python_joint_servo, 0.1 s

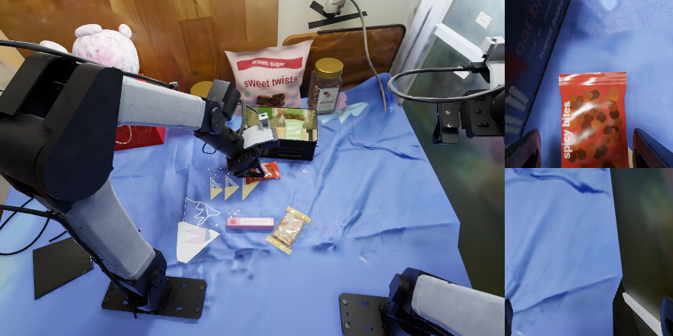R joints -19 68 78 -76 0 -17, 236 -310 237, 38 -13 -92, -6 -99 11, 97. L joints -18 98 55 -25 27 52, 317 50 41, 17 -54 -83, -96 -27 -2, 61. Camera -76 -2 542, 60 10 -79, 10 -99 -5
right.servo_j([-0.324, 1.183, 1.358, -1.329, -0.003, -0.291])
right.gripper.move(0.097)
left.servo_j([-0.307, 1.715, 0.953, -0.443, 0.477, 0.910])
left.gripper.move(0.061)

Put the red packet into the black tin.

right.gripper.move(0.098)
left.servo_j([-0.332, 1.783, 0.939, -0.385, 0.462, 0.876])
